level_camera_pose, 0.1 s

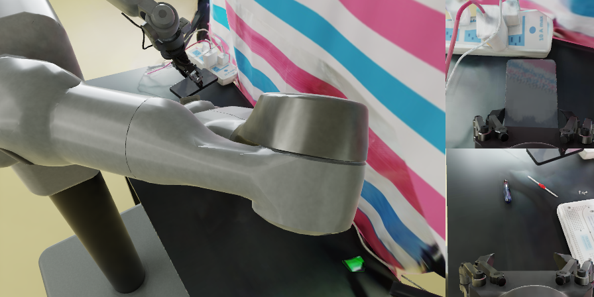R -90 726 601, -17 84 52, 95 0 32, 88. L -102 807 968, 25 94 23, 69 0 -73, 78. Camera 867, 0 77 64, 100 0 0
R477681400483584552595500532088 L475702492525594523569500427078

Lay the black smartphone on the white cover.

R477681400482584552595500532089 L477702488525594524569500427036
